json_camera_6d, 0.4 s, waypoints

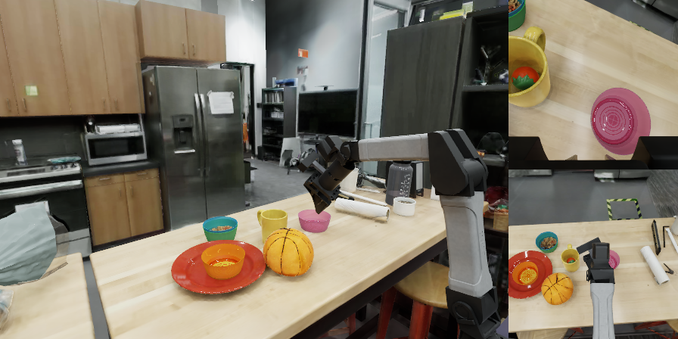R 221 128 930, -38 62 68, 58 -42 70, 32. Camera 458, -2 -97 -23
{"arm": {"position": [0.221, 0.128, 0.930], "rotation": [-0.722, -0.664, 0.195, 0.575, -0.420, 0.702], "gripper": 0.032}}

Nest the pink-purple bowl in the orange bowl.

{"arm": {"position": [0.191, 0.180, 0.989], "rotation": [-0.721, -0.664, 0.195, 0.576, -0.419, 0.702], "gripper": 0.032}}
